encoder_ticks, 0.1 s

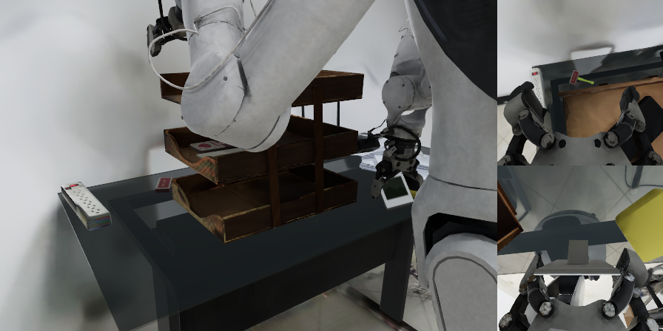R joints 18 -75 -65 -115 96 28 -21, 256 -155 29, 8 -1 -100, -13 -99 0, 110. L joints 54 -68 -82 -112 64 10 -80, 558 244 368, 81 -12 -58, -14 -99 1, 120. Camera -272 606 389, 79 -52 -32, -55 -84 -1
2253,1195,1309,740,3137,2370,1813,110,2661,1270,1112,769,2778,2160,1140,120

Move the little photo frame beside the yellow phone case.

2238,1190,1309,745,3137,2367,1804,77,2661,1270,1112,769,2778,2160,1140,120
